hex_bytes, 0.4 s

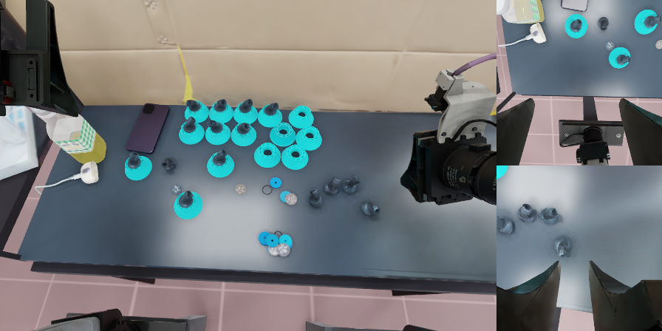R 264 421 188, -8 78 62, 99 -3 16, 28. L -261 255 213, 1 88 48, 100 0 -3, 87. Camera 578, -2 89 45, 100 2 0

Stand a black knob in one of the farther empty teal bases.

6A07929B887189B731AE0800800800800800800000
